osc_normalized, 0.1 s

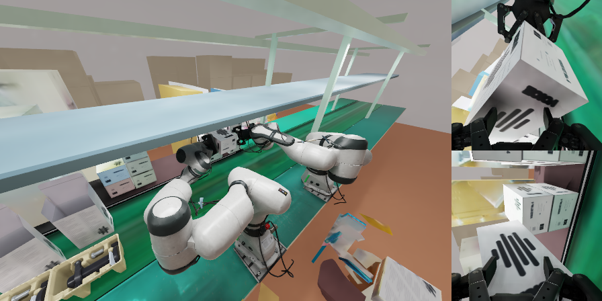R 504 43 303, 85 34 -42, -43 -2 -90, 70. L 507 201 298, 45 -84 -29, -57 -3 -82, 71. Camera -245 678 790, 67 -52 -53, -61 -79 1

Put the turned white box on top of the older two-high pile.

[0.028, 0.003, 0.004, 0.008, 0.011, -0.018, -0.57, 0.041, 0.002, 0.008, 0.002, 0.010, -0.018, -0.57]
